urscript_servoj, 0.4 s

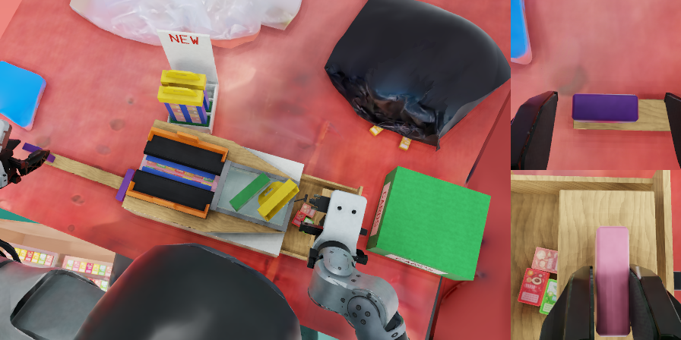R joints -29 -30 32 -25 81 52 -61, 253 -74 92, 59 12 -80, 20 -98 0, 14. L joints 19 84 -39 36 -105 -21 -35, 125 454 71, 66 8 -75, 15 -99 2, 53. Camera 115 -1 788, 22 11 -97, 46 -89 0
servoj([-0.5056, -0.5271, 0.5587, -0.4283, 1.4086, 0.8990, -1.0630]) # right
rq_move(212) # right
servoj([0.3348, 1.4695, -0.6842, 0.6240, -1.8253, -0.3717, -0.6147]) # left
rq_move(90) # left

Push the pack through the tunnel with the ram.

servoj([-0.4708, -0.5364, 0.5934, -0.3643, 1.2856, 0.8357, -0.9376]) # right
rq_move(255) # right
servoj([0.2297, 1.3418, -0.6031, 0.7816, -1.6376, -0.2638, -0.6353]) # left
rq_move(86) # left
